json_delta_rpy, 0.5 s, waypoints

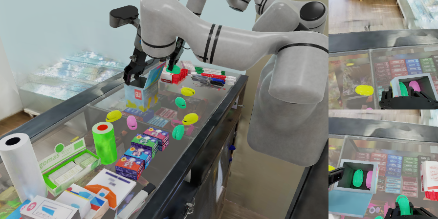R 420 -110 124, 32 3 -95, 12 -99 1, 22. L 485 60 123, 43 -12 -89, -14 -99 6, 41. Camera 9 683 463, 42 -75 -51, -87 -49 0

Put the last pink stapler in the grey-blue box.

{"right": {"position": {"x": 55.0, "y": 28.6, "z": 6.0}, "rotation": {"roll": 0.7, "pitch": -1.4, "yaw": -6.6}, "grip": 0.18}, "left": {"position": {"x": -20.7, "y": 57.2, "z": -10.0}, "rotation": {"roll": 1.8, "pitch": 0.0, "yaw": -13.5}, "grip": 0.68}}
